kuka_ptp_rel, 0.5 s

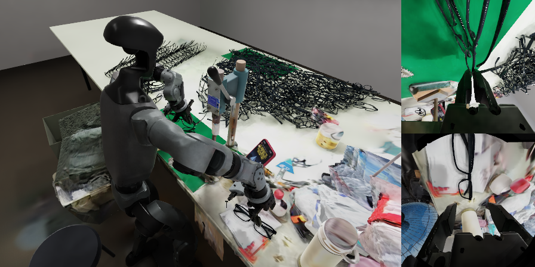R joints 74 -102 -48 -7 -7 2 37, 181 -401 78, 21 -29 -93, 97 18 17, 59. L joints -84 57 -70 -26 63 -71 -56, 246 82 77, 40 -9 -91, 83 46 32, 4. Camera -157 -570 665, 43 62 -65, 82 -57 0

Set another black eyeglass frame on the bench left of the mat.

R: GRIP(59.7)
L: PTP_REL {A1 -7.07, A2 3.65, A3 0.26, A4 -1.25, A5 -10.00, A6 -1.65, A7 -2.31}
L: GRIP(0.0)
